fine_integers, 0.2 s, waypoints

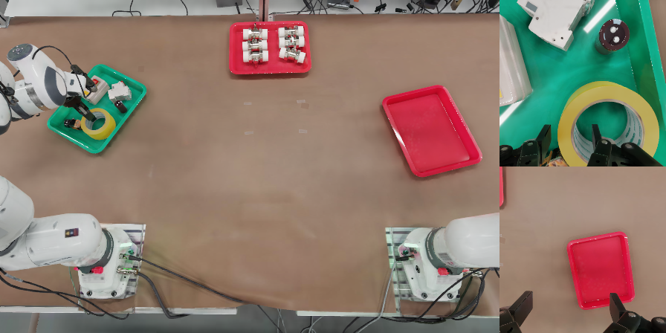R 548 -497 471, -4 -3 -100, 3 -100 2, 83. L 492 669 52, 0 0 -100, -69 -73 0, 44. Camera -53 32 1047, 32 2 -95, 0 -100 -2
54848,-49680,47078,31152,515,-669,8262,49192,66907,5169,-29175,11646,40,4442

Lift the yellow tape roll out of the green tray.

54848,-49679,47079,31152,515,-669,8340,49776,67212,3429,-29138,11652,87,4423
